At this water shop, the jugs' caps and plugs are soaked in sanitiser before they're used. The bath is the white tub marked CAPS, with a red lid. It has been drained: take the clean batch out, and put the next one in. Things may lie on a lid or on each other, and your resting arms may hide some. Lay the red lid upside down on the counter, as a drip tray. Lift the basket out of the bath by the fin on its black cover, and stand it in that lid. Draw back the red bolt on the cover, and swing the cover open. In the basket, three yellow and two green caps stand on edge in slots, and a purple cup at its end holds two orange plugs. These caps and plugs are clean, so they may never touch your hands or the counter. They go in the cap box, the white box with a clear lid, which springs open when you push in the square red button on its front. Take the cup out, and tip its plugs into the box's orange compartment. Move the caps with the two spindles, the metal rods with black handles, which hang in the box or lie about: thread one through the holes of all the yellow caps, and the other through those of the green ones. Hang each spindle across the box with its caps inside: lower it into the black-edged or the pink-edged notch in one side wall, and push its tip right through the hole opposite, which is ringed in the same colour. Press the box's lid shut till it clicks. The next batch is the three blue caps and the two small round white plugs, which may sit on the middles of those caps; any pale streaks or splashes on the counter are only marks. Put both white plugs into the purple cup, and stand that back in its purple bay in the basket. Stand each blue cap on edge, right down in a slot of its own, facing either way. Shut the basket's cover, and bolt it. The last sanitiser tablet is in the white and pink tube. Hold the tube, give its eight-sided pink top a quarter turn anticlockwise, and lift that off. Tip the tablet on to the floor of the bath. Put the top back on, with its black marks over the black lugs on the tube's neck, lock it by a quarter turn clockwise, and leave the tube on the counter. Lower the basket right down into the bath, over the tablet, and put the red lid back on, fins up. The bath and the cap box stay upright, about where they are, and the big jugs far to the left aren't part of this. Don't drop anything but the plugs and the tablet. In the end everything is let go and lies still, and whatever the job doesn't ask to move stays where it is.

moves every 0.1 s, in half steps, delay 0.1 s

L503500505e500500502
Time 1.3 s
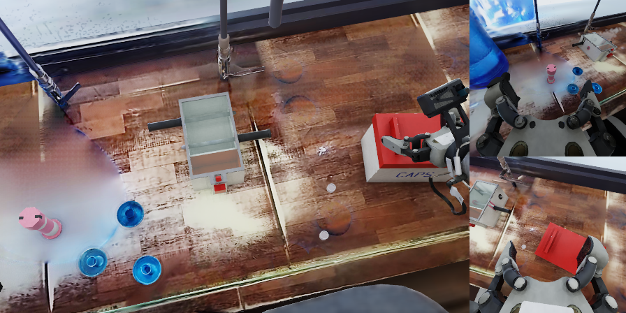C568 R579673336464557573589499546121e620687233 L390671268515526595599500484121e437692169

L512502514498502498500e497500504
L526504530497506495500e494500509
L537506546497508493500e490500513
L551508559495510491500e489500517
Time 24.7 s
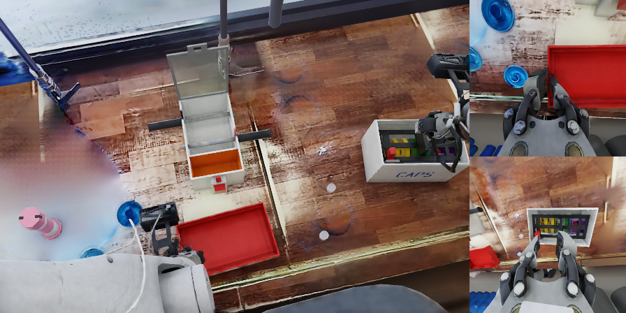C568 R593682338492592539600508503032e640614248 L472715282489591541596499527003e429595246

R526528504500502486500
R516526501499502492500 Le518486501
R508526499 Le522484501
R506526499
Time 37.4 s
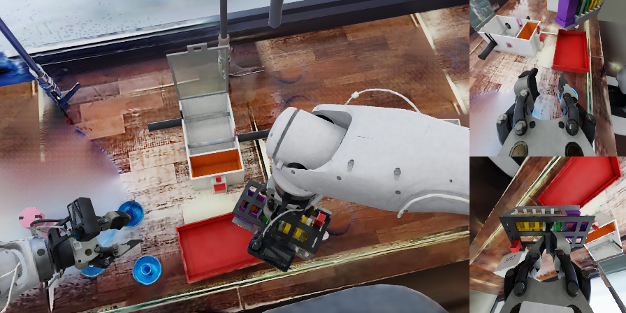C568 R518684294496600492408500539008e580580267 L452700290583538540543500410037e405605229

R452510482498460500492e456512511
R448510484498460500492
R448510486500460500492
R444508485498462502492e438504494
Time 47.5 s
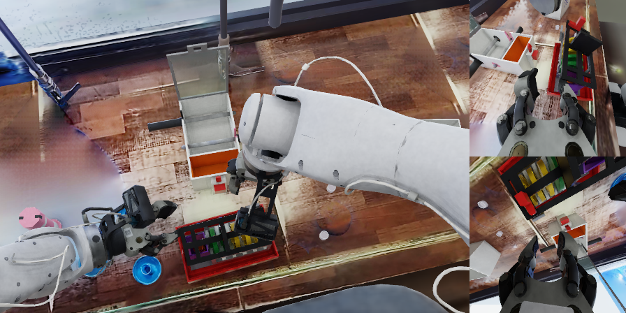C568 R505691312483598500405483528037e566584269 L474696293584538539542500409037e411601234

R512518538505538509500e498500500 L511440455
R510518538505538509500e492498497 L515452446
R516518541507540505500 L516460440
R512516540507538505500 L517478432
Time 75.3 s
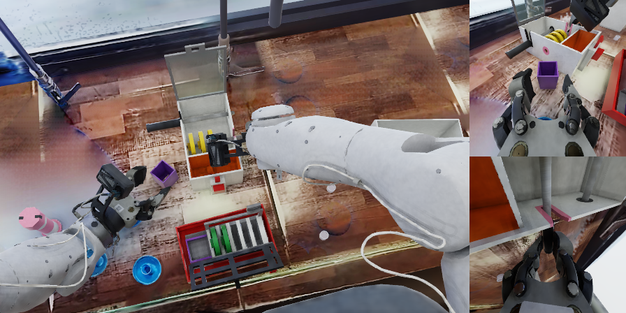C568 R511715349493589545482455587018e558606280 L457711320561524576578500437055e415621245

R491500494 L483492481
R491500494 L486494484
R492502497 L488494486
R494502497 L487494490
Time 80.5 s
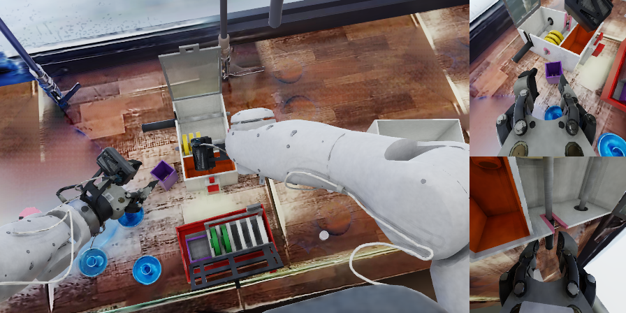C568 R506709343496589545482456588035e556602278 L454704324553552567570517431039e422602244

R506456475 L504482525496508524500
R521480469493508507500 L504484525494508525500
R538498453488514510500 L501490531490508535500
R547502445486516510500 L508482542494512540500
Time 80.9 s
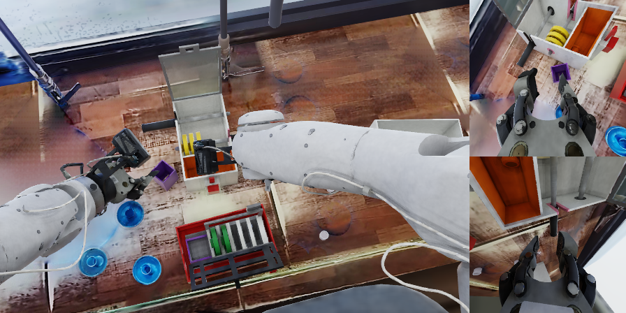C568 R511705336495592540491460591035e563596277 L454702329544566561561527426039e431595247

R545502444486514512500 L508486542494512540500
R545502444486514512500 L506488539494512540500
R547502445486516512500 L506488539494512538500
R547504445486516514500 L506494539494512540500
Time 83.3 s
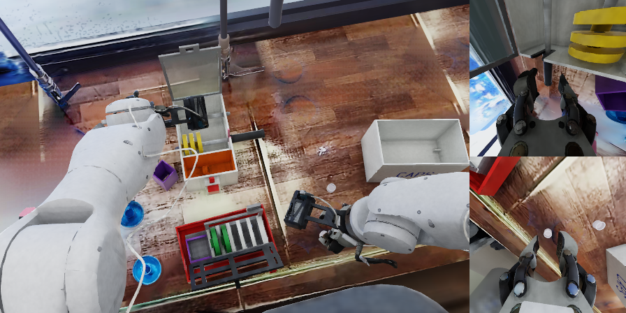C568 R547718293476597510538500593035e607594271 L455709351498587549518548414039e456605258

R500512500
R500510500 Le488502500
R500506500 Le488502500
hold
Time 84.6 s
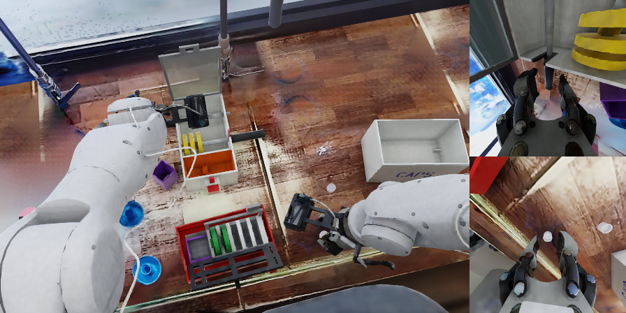C568 R547722293476597510538500593035e606596273 L455712354498587549519549415039e455609259

R502508500 L499512504
R502508500 L499510504
R500508500 L499510504
R500510500 L499510504
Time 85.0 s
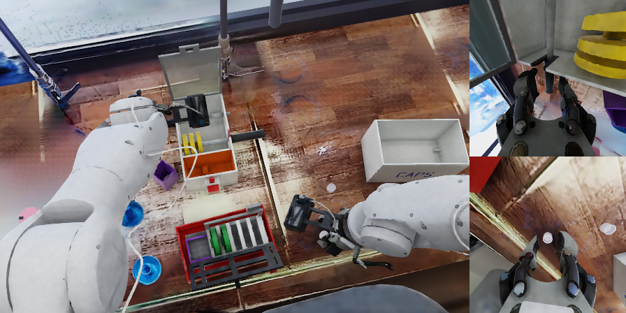C568 R547723293476597510538500593035e605597274 L455714355498587549519549415039e455611260

R500506502500500500465 L500508500498502502462
R500502500500500500465 L500504498498502502462
R498500500500500500477 L500502498500500500475
R498500500500500500481 L500500500500500500483
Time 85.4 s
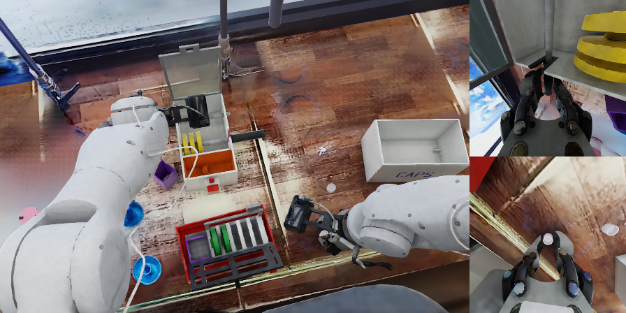C568 R547724293476597510538500593019e605598274 L455715355498587549518548414018e455613260

R498500500500500500481 L500500500500500500484
R498498500500500500481 L500500500500500500484
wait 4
R500484500 L488500496
R500472500 L477500494
R500452500 L469498493
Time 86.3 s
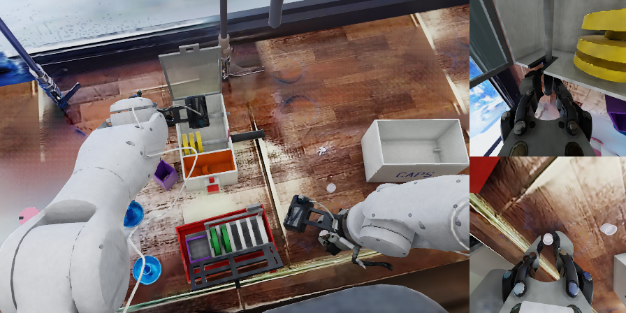C568 R547720293476597510538500593019e606595272 L453715355498587549518548414017e454612260

R500440500 L465498492
R500460502 L477476494
R501484504 L486452498
L495430503
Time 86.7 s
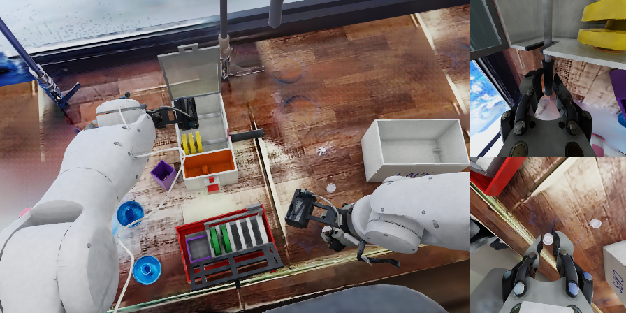C568 R547714293476597510538499593019e608592268 L449711354498587548518548414017e452609258

L500424502
L502450502
L497474479496500499490
L493488452490500498490
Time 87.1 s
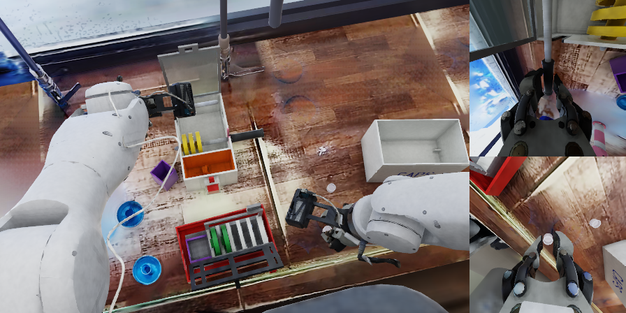C568 R547714293476597510538500593019e608591268 L449701352498588548518547414017e452600256

L492490438488498496490
L489498431488498496490
L489504427488498498490
L487504429488498498490
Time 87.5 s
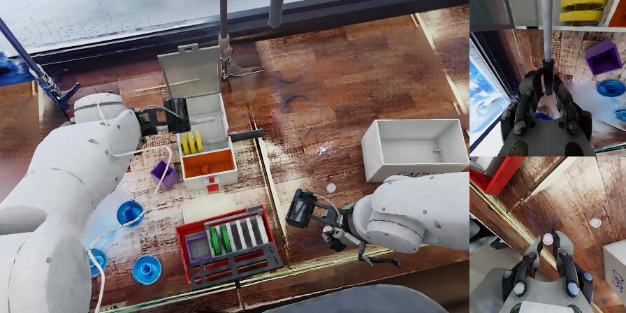C568 R547714293476597510538500593019e608592268 L447701339499591540520540410017e450593252

L487502431488500498490
L485502429488500498490
L487500429488498496490
L487500429488498496490
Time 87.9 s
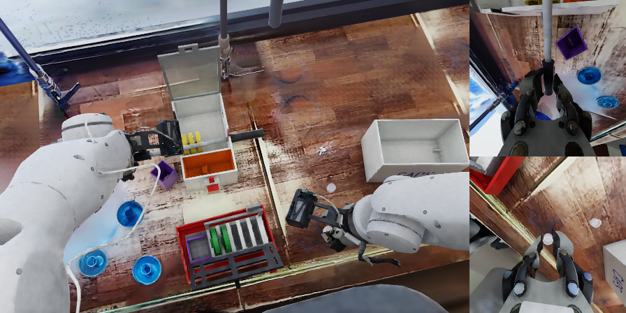C568 R547714293476597510538500593019e608592268 L444702325500595533521532408017e448586248

L487498429488498498490
L487498427486498498490
L487498427486498498490e478474472
L487498429488498496490e476476472
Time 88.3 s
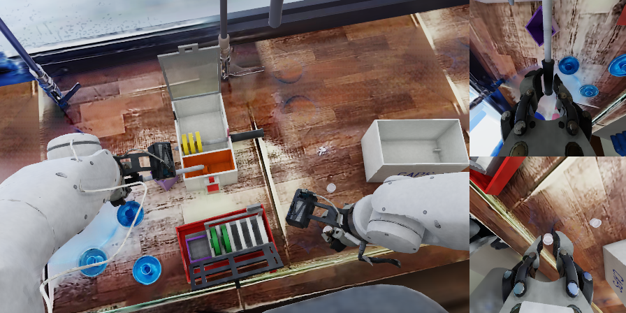C568 R547714293476597510538500593019e608592268 L441702309502597523523522405017e445581242

L491500430488500496490
L489500427488500496490
L489504427488498496490
L489508427486498498490
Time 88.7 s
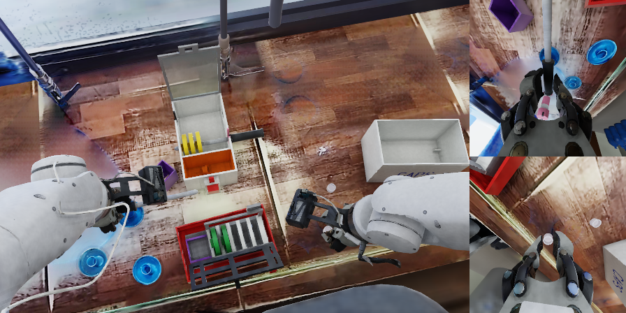C568 R547714293476597510538500593019e608592268 L439703295504599515524514404017e442577238

L489512429486498498490
L489514429488498496490
L489516429488498496490
L490514436488498496490
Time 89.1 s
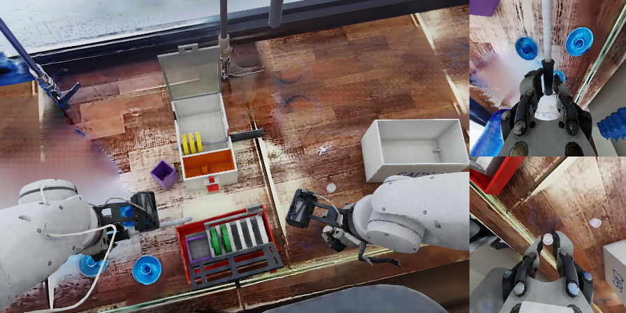C568 R547714293476597510538500593019e608592268 L437706283505600508525506403017e440575235

L494510459492500499490
L503510468494500499490
L509512469494500499490
L509512471
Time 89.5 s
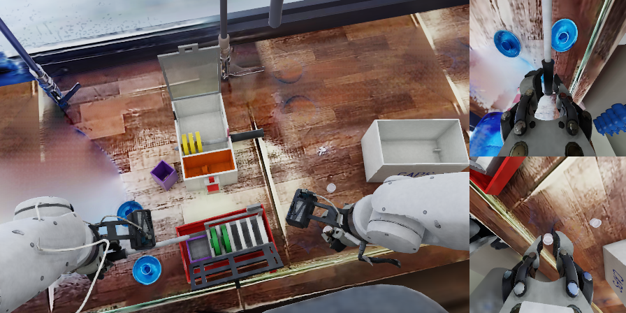C568 R547714293476597510538500593019e608592268 L438708275506600503526502403017e439575235

L510512485496500499490
L515510492
L516508499
L516506501
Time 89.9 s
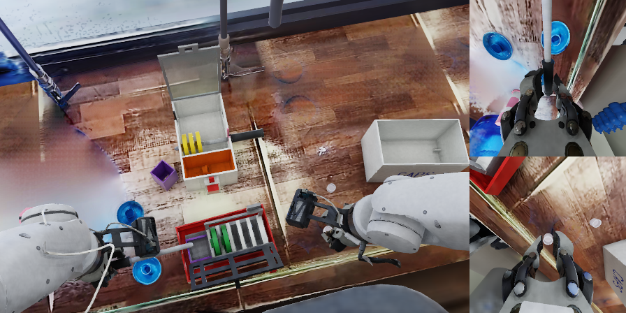C568 R547714293476597510538500593019e608592268 L439710274506600502526500403017e439576236

L514506498
L514506498
L515506496
L513506496
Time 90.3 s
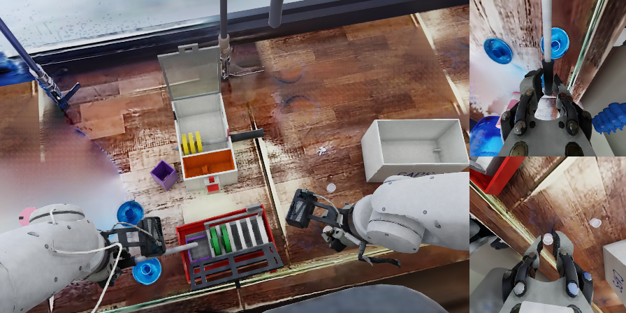C568 R547714293476597510538500593019e608592268 L442711274506600502526500403017e440576237

L509504497
L504502499
L504500499
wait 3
L512500502
L522500503
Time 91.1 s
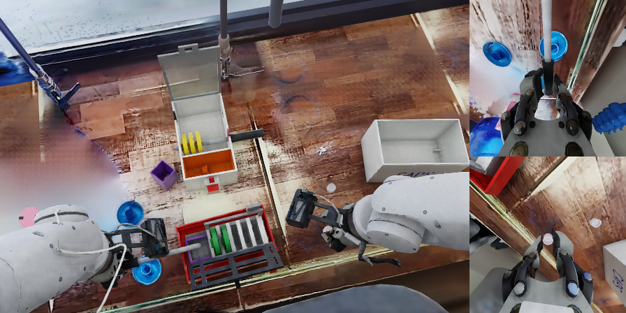C568 R547714293476597510538500593019e608592268 L444711274506600502526500403017e441577237

L530500505
L532502505498502500490
L531502507
L533500509
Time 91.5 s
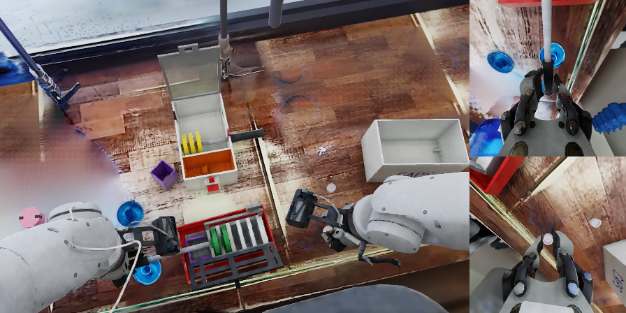C568 R547714293476597510538500593019e608592268 L449711275506600501526499403017e444577238

L533500509
L533500509
L533500511
L533500511
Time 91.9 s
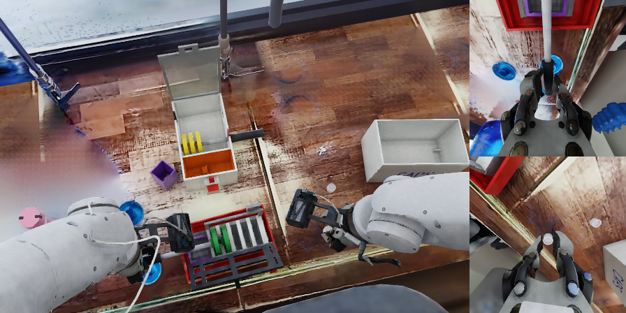C568 R547714293476597510538500593019e608592268 L456711276506600501526499403017e448577240

L533500511
L533500511
L521496507502502498490
L508492503503502496490
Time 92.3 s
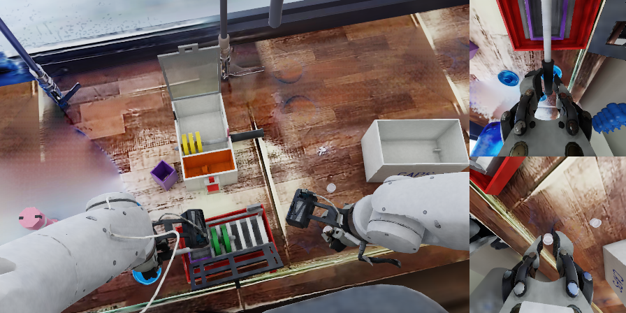C568 R547714293476597510538500593019e608592268 L461711278507600501525500403017e450577240

L502474500501500494490
L500458502501500492490
L497446504503500494490
L498440502503498494490
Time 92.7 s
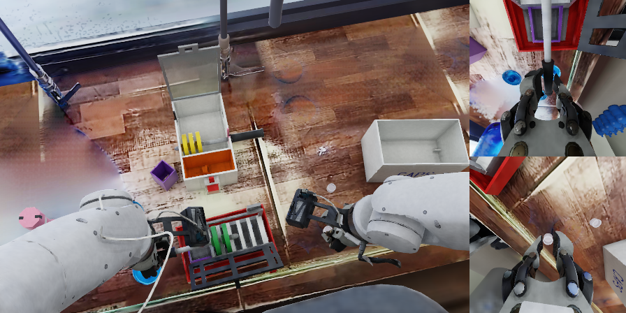C568 R547714293476597510538500593019e608592268 L461704278511599502524499403017e448573235

L500430502
L497422504503500496490
L497450506
L497482506
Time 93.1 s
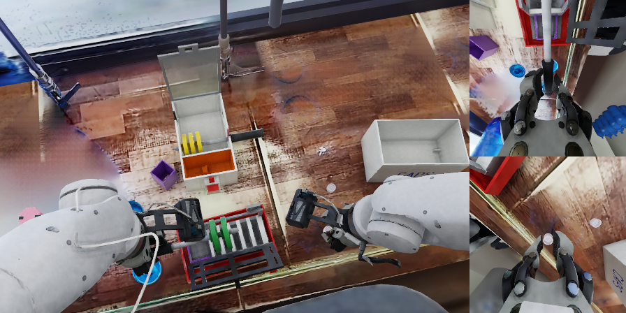C568 R547714293476597510538500593019e608592268 L462692278513599503525500403017e447568228

hold
hold
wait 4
L496502528506500501490
L491502557510500502490
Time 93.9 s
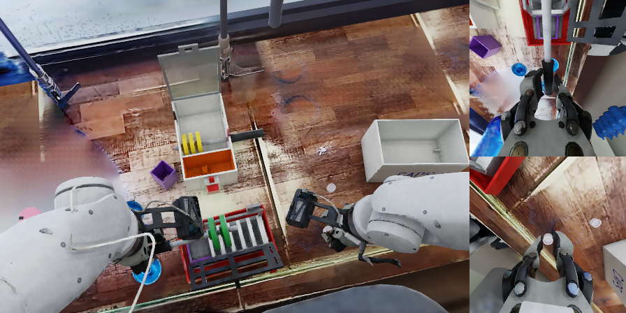C568 R547714293476597510538500593019e608592268 L461692280513599504525501403017e447568228

L490504573514500504490
L490506573514500504490
L491506569514502504490
L493504572514502502490
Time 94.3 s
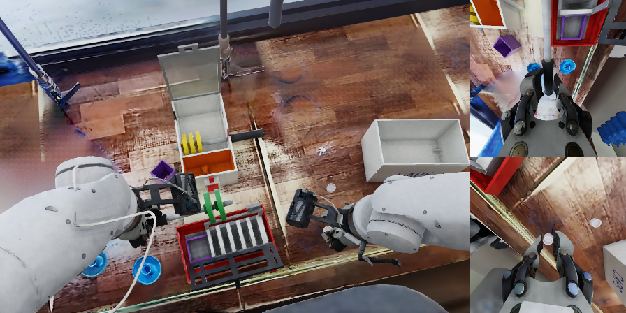C568 R547714293476597510538500593019e608592268 L458692296510598515524512404017e447571233

L493504572512502502490
L495504572512502502490
L495506572514502502490
L495506572514502504490
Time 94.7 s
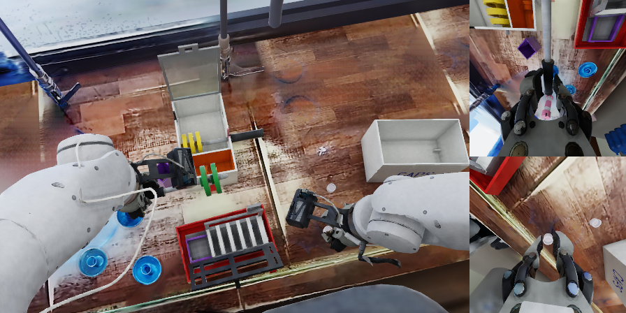C568 R547714293476597510538500593019e608592268 L455693310508597523523521405017e447576239

L495506572514502504490
L495504572514502502490
L495504572514502502490
L493504572514502504490
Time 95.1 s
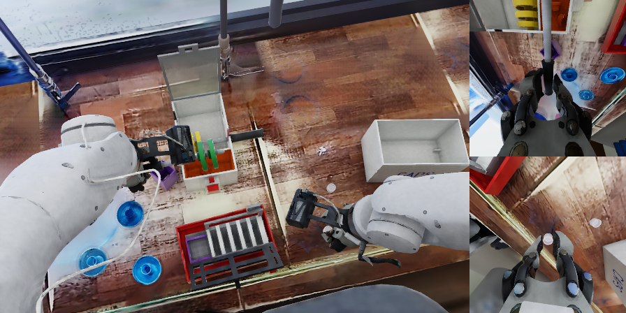C568 R547714293476597510538500593019e608592268 L453694325505594532522530407017e448582244

L493506572514502504490
L493506572514500502490
L491506571514500502490
L491506571514502504490
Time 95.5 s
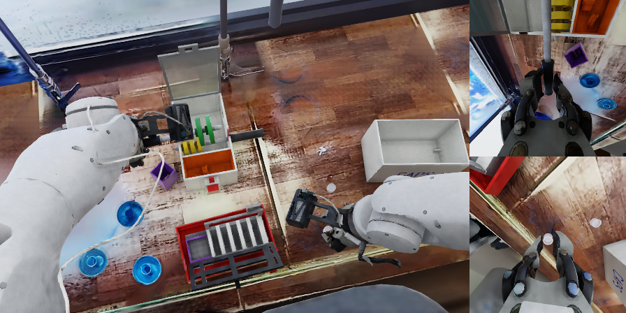C568 R547714293476597510538500593019e608592268 L450694339503591541521540410017e449589249

L493506572512502504490
L493506570512502502490
L497504544508502501490
L497516530506500503490
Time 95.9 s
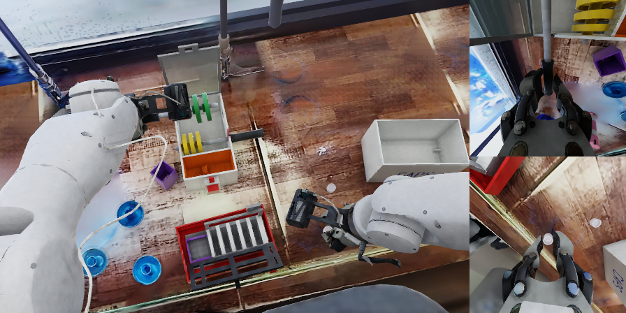C568 R547714293476597510538500593019e608592268 L449695349502588547519545413017e449595253

L500524528506500503490
L501524522
L502524511
L503524505
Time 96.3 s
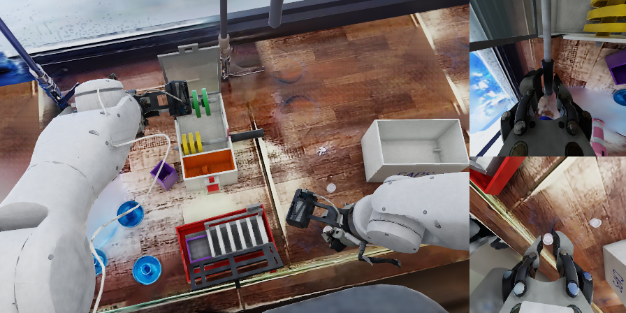C568 R547714293476597510538500593019e608592268 L448700353501587549519548414017e449601256

L502524502
L504518503
L504514503
L506514503502502502490
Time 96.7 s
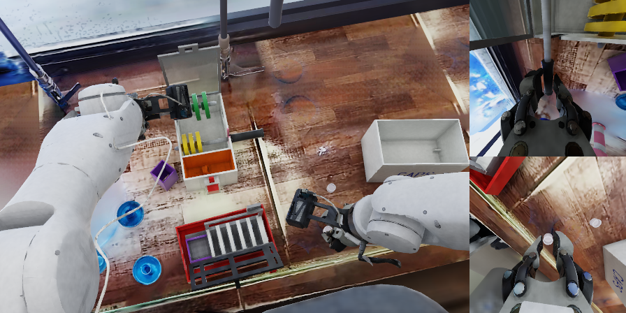C568 R547714293476597510538500593019e608592268 L448703353501588548519547414017e449603256

L504514503
L504514501
L502510502
L504504503
